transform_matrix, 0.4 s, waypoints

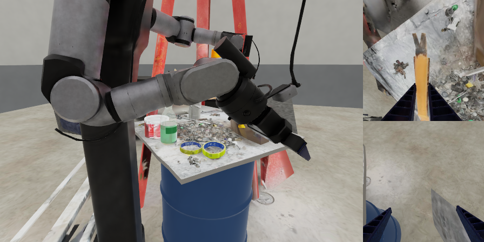R 441 -232 104, 79 10 -60, 14 -99 2, 103. L 463 361 130, 1 16 -99, -8 -98 -16, 21. Camera 129 -661 314, 8 95 -29, 100 -8 0
right matrix: 0.591 0.139 0.794 0.441 0.100 -0.990 0.098 -0.232 0.800 0.021 -0.599 0.104; gripper: 0.103
left matrix: 0.996 -0.085 0.014 0.463 -0.086 -0.983 0.162 0.361 0.000 -0.162 -0.987 0.130; gripper: 0.021

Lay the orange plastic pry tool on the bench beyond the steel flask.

left matrix: 0.957 -0.285 0.055 0.478 -0.290 -0.942 0.171 0.387 0.003 -0.180 -0.984 0.094; gripper: 0.000
